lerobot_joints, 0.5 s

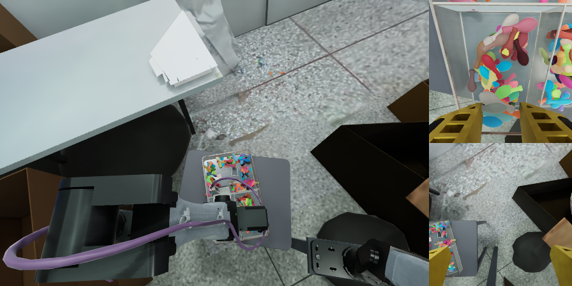R joints -12 77 98 -83 -5 -11, 278 -355 316, 49 -2 -87, 0 -100 2, 93. L joints -80 122 53 -22 0 -97, 52 11 -97, 0 0 -100, 30 -95 0, 31. Camera 51 0 561, 37 11 -92, 13 -99 -7
{"right_j1.pos": -12.1, "right_j2.pos": 76.9, "right_j3.pos": 98.4, "right_j4.pos": -82.7, "right_j5.pos": -4.9, "right_j6.pos": -10.9, "right_grip.pos": 100, "left_j1.pos": -80.1, "left_j2.pos": 121.8, "left_j3.pos": 53.3, "left_j4.pos": -21.7, "left_j5.pos": 0.1, "left_j6.pos": -97.3, "left_grip.pos": 33}

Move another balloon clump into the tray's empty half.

{"right_j1.pos": -12.1, "right_j2.pos": 76.9, "right_j3.pos": 98.4, "right_j4.pos": -82.7, "right_j5.pos": -4.9, "right_j6.pos": -10.9, "right_grip.pos": 100, "left_j1.pos": -81.0, "left_j2.pos": 121.6, "left_j3.pos": 52.8, "left_j4.pos": -21.6, "left_j5.pos": 0.3, "left_j6.pos": -97.4, "left_grip.pos": 27}
